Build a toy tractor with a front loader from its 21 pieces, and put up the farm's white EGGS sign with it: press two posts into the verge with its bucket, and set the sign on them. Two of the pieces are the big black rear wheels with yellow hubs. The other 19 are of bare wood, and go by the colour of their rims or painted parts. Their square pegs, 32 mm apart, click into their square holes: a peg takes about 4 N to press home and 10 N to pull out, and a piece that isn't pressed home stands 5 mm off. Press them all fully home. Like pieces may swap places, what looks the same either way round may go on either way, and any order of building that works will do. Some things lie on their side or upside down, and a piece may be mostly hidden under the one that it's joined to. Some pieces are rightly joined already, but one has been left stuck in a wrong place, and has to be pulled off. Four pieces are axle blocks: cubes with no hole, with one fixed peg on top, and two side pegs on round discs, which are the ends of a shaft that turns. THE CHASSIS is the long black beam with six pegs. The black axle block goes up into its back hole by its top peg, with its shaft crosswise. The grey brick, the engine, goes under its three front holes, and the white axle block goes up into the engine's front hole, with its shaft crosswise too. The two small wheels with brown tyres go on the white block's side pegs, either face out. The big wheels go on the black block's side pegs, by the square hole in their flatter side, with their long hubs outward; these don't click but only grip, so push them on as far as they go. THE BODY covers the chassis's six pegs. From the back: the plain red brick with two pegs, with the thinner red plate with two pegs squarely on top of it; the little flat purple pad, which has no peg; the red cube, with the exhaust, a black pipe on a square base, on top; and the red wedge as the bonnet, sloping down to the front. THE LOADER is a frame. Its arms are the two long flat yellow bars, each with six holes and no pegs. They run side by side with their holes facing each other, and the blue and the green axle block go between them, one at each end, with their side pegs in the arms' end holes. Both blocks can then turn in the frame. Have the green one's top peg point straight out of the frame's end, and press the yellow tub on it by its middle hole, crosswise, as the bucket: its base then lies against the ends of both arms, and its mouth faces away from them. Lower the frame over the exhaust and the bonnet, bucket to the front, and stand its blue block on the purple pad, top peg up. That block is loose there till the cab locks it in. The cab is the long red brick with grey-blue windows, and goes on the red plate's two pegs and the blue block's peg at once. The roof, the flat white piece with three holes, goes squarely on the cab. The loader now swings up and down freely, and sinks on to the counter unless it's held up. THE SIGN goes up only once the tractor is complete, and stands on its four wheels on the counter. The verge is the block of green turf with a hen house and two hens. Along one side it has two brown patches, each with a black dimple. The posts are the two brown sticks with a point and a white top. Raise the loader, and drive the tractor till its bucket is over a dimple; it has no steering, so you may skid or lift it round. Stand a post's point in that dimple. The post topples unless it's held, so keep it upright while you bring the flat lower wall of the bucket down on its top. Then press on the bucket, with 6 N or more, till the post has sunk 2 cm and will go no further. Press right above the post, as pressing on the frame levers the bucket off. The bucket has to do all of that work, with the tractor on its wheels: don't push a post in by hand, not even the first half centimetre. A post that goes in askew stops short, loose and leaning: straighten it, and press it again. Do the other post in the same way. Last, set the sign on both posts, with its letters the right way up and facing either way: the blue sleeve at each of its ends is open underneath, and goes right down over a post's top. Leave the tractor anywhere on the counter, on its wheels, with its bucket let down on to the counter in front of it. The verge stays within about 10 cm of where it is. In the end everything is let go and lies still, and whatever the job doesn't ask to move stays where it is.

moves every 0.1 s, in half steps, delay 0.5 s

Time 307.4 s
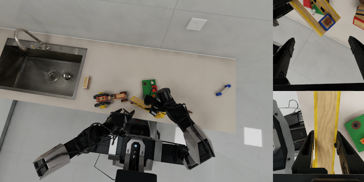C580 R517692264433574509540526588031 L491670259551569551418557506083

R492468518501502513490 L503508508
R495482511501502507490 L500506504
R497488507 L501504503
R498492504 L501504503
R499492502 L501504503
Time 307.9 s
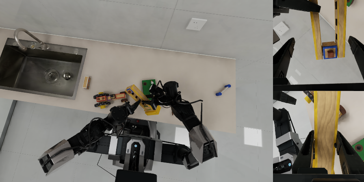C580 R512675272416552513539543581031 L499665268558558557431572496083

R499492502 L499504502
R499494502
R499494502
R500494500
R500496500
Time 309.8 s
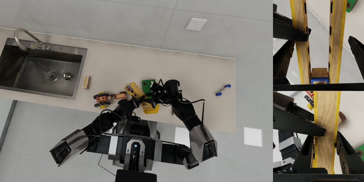C580 R512673273414550514538544581031 L506676275557560556431572493083

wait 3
L502500501499500502460
L502500501499500502460
L500500500500500500460
L498504499500500500460
L498502499500498500460
L500500500500498500460
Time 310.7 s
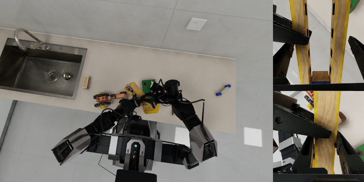C580 R512673273414550514538544581031 L506675276558559556432573493070

hold
hold
hold
hold
R500500500500500500517
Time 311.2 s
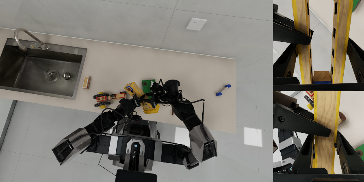C580 R512673273414550514539544581031 L507675276558559556432573494067

R500500500500500500517
R500500500501500498514
R500506500 L503494499
R500508500 L502490501
R503508499 L502492501
R501506498 L500492500
R501506498 L500494500
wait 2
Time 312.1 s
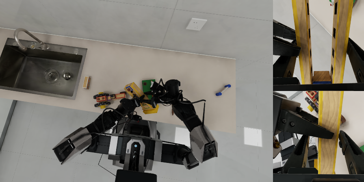C580 R512672273414549515538543582046 L506677276556561556430571492067

hold
R512494498 L494502499494498499490
R523486497 L488504502489494500490
R554480497497510492500 L471506507476484496490
R576472496496518485500 L457508509466476494490
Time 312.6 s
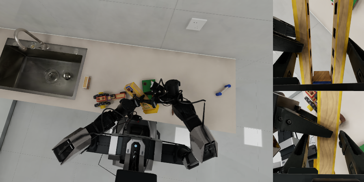C580 R512672273414549515538543582046 L506677276557560556431572493067

R598492501493530471500 L443506515455466493490
R608518508491540461500 L439506515449458493490
R607542510488540458500 L440506517449456493490
R603556510485538459500 L441512516448456495490
R601568509483536458500 L443514515450452495490
R601574509483536458500 L445516515450450495490
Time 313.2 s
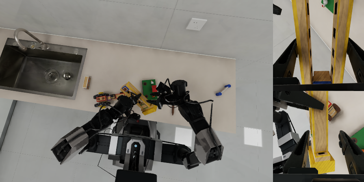C580 R525671272423561521553541574047 L499679276551571548438569464067

R598578510483532458500 L451518513450452495490
R596584509481530459500 L451520513451450496490
R586574507482524466500 L456526511452448499490
R574564506483520473500 L458532510452448499490
R551544503488514482500 L471542507459456499490
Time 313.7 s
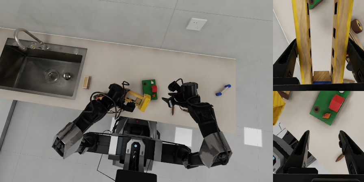C580 R551684276462586534586519548047 L485680279540586531468545417067

R534530502491508490500 L478550506465462500490
R515514500495504496500 L489554500478480501490
R507506499 L493554497488496502490
L498544495
L498538495
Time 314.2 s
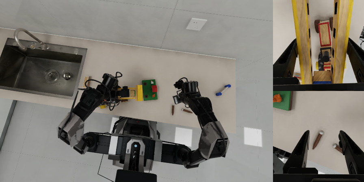C580 R571699278494596528596497529047 L475685281534593513511510401067

L498528495
L496524494
L498516495
L498510495
L497506497
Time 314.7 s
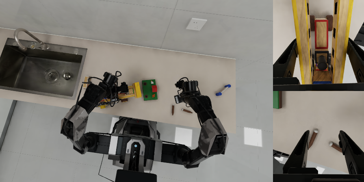C580 R573701278497596526596496528047 L474695282533594508519501402067

L497506497
L498506495
L498506495
L497504497
L499504497
